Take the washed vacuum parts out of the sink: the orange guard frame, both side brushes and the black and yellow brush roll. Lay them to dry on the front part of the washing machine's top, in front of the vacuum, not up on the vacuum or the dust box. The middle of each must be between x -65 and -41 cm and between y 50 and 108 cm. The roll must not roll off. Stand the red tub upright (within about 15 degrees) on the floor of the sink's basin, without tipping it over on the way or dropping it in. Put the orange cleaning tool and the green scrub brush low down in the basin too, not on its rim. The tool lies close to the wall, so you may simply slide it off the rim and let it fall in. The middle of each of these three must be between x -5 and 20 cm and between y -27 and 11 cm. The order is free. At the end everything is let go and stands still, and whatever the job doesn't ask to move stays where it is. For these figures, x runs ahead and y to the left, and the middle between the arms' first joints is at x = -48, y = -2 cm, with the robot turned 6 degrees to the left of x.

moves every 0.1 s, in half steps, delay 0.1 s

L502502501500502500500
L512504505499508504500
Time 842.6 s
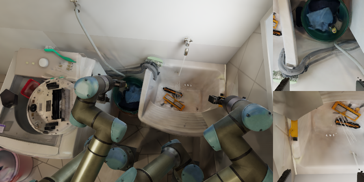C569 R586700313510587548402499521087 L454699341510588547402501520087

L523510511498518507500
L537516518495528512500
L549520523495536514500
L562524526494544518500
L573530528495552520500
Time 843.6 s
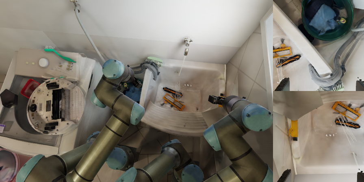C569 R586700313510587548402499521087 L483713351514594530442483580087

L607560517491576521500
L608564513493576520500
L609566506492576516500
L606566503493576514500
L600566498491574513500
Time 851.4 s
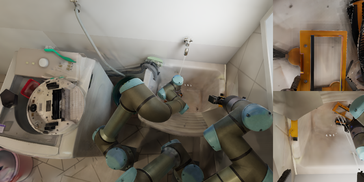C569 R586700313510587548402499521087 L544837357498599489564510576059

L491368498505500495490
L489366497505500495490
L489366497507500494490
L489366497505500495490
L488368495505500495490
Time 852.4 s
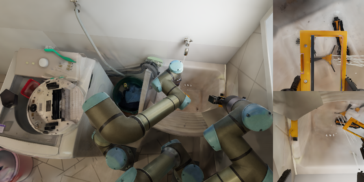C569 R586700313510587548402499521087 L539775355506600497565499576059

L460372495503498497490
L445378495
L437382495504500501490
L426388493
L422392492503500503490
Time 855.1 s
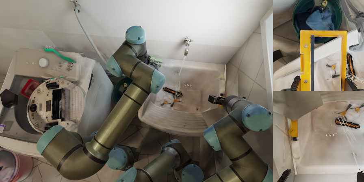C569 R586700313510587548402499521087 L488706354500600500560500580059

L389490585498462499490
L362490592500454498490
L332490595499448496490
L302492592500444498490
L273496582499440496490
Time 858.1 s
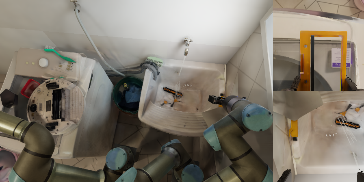C569 R586700313510587548402499521087 L263720285501600510401499517059

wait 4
L492520502
L477572506
L463638509
L461680508
L470676503
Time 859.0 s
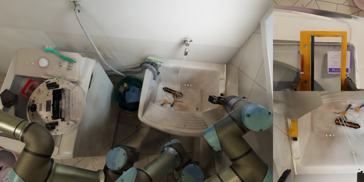C569 R586700313510587548402499521087 L258734286501599510401499517059

L484630500
L496566499
L500520500
L502504500
hold
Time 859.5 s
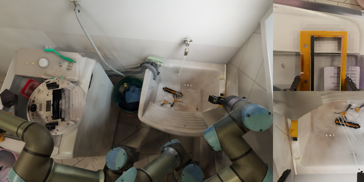C569 R586700313510587548402499521087 L255754286501599510401499517059

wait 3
L500502500
L500504500
L500506500
L500508500
L500506500
L500506500
L500506500
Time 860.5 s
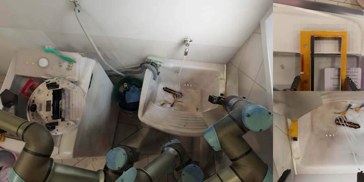C569 R586700313510587548402499521087 L256756286501599510401499517059

L500506500
L500506500
L500508500
L500508500
L500508500
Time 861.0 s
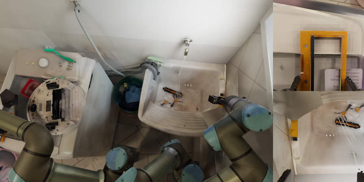C569 R586700313510587548402499521087 L256756286501599510401499517059

L500508500
L500508498
L500508498
L500510498
L500510500
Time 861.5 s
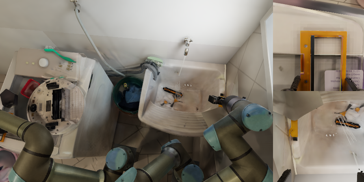C569 R586700313510587548402499521087 L255757286501599510401499517059

L500500500
L500500500
L500498500
hold
hold
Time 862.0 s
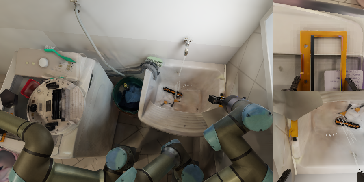C569 R586700313510587548402499521087 L255757286501599510401499517059

hold
hold
L500500500500500502519
L500498500500500502519
L500496500500500500519
L500492500500500500512
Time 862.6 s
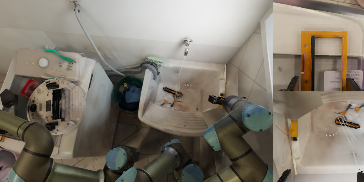C569 R586700313510587548402499521087 L255757286500599510401499517078

L500472500
L502456500
L508416500
L516396500
L537386499500504500500
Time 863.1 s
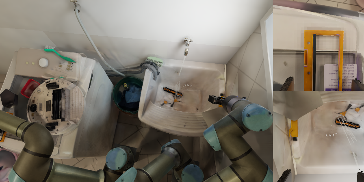C569 R586700313510587548402499521087 L256746286501599510401499517078

L553390499500506500500
L576402498500510500500
L588412497500508502500
L598424497498510500500
L598424497498510500500
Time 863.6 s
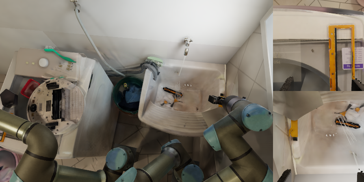C569 R586700313510587548402499521087 L273725285501600510403499522078

L598426497498510500500
L600426496500510500500
L600426496500510500500
L598426497500510500500
L586436497500508500500
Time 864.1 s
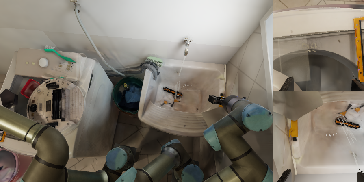C569 R586700313510587548402499521087 L292710284502600509404499529078

L576444498500508500500
L543468500
L521484501
hold
hold
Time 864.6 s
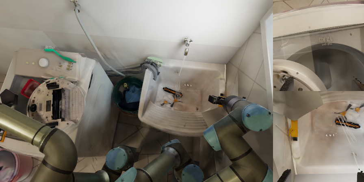C569 R586700313510587548402499521087 L304702284503600509406500533078

L504500507
L509504529
L522508563500504500500
L534512599500506500500
L552518629498510499500
L571522654498510499500
L592526675498514499500
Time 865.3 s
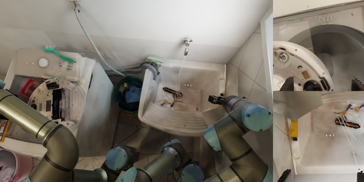C569 R586700313510587548402499521087 L313705307504600507408501538078

L617530690500514500500
L644534700500516500500
L673538703500516500500
L701540700500518498500
L727542687500520498500
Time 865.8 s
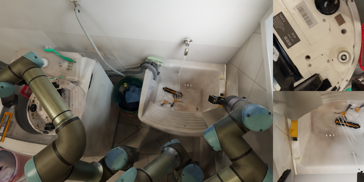C569 R586700313510587548402499521087 L342712347505600507412501548078

L751544669498520499500
L773546647498520500500
L682530587498512500500
L690530569500514500500
L720534557500516498500
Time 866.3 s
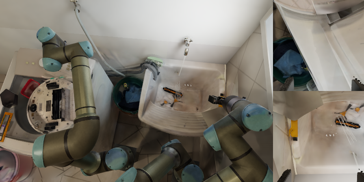C569 R586700313510587548402499521087 L394722379507600504420503560078

L700530550500514498500
L696530528500512498500
L721534510500514500500
L701530506500514500500
L689528489498514500500
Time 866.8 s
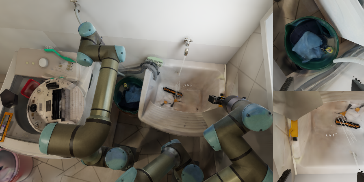C569 R586700313510587548402499521087 L442730387508600503428504569078

L703532471498514500500
L777544445498520500500
L749542425500518500500
L725538410500516498500
L698536402498516499500
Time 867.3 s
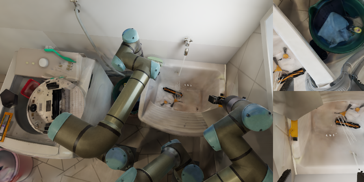C569 R586700313510587548402499521087 L496739375508600501438505578078

L671532398498514499500
L645528403498512500500
L618524411500510500500
L591518424500508500500
L562514444500506500500
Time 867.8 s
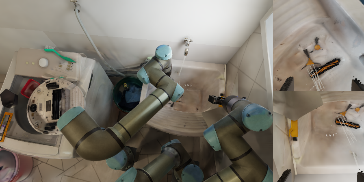C569 R586700313510587548402499521087 L527745356508600499445506583078

L537508464
L517502486
L503500495
hold
hold
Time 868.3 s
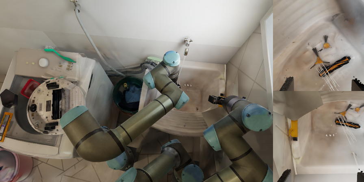C569 R586700313510587548402499521087 L533746350508600498446506584078

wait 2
L503518505
L514570517495496505500
L527644533490492511500
L528716538486488518500
L516764533482488521500
L497792519481486523500
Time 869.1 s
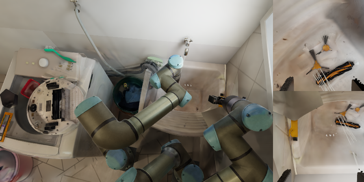C569 R586700313510587548402499521087 L537773355502600493442507581078

L476790502483486523500
L463764484484486520500
L457710477488490517500
L467636481491494513500
L481562490495498505500
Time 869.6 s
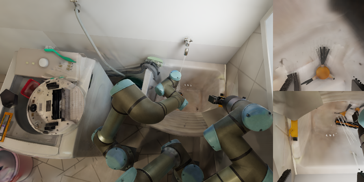C569 R586700313510587548402499521087 L532830354487597481434506575078

L493518498
hold
hold
hold
L500506498500500500468
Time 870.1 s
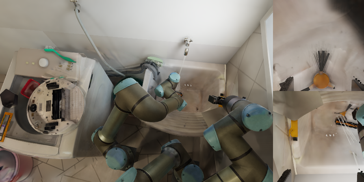C569 R586700313510587548402499521087 L530835353486597479433506574078

L500510498500500500468
L498514499500500500469
L498514499500500500485
L498514499
L498514499
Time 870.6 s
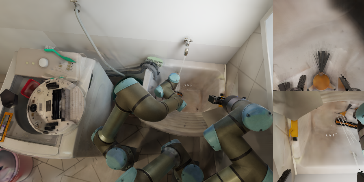C569 R586700313510587548402499521087 L530837353486597479433506574046

L498514499
L498514499
L497514497
L497514497
L500510498
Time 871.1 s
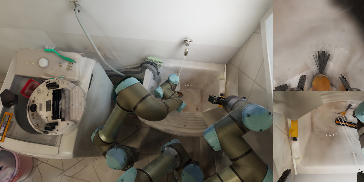C569 R586700313510587548402499521087 L530840353486597479433506574046

L500508498
L500508498
L500508498
L500508498
L500508498
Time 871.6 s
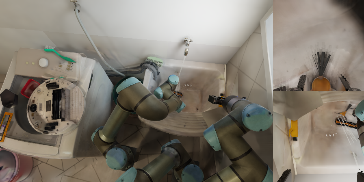C569 R586700313510587548402499521087 L529841353486597479433506574046

L500508498
L500508498
L499506496
L499508496
L500506498
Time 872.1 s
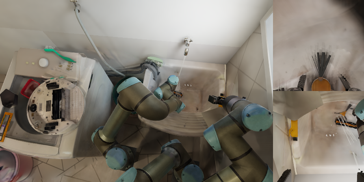C569 R586700313510587548402499521087 L529843352486597480433506574046

L500508498
L500506498
L500506498
L500504498
L500504498
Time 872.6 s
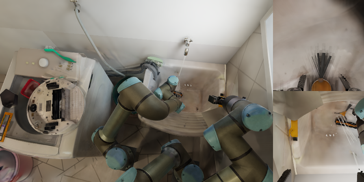C569 R586700313510587548402499521087 L529844352486597480433506574046

L501506498
L500506498
L500506498
hold
hold
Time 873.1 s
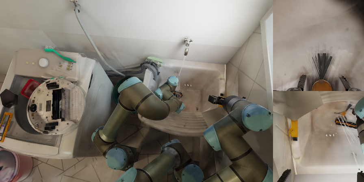C569 R586700313510587548402499521087 L529845352486597479433506574046

hold
hold
L500500500500500500460
L500498500500500500460
L500498500500500500460
L500498500500500500472
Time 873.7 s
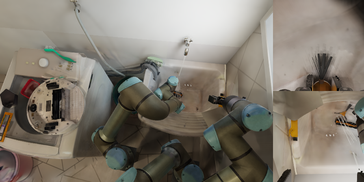C569 R586700313510587548402499521087 L529845352486597479433506574024

L503474505500500500475
L507450511500500500475
L514410517501500498475
L517390519505500495490
L520372514508500492490
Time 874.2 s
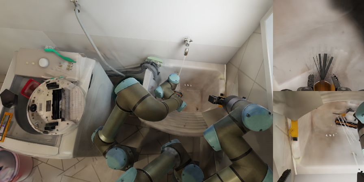C569 R586700313510587548402499521087 L530835353486597479433506574024

L518370508510500489490
L515368502510500489490
L515368502509500487490
L517368502509500487490
L516370500509500487490
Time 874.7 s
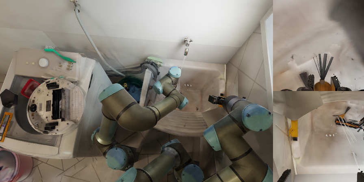C569 R586700313510587548402499521087 L534803355495599487434507575024

L516370500510500489490
L517368504512500489490
L511366503512500489490
L503366503510500489490
L487368499508500492490
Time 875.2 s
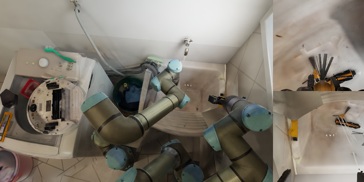C569 R586700313510587548402499521087 L536777355503600494434507575024

L475370500507500494490
L456376496507500496490
L446380499
L431388494
L425392496502500501490
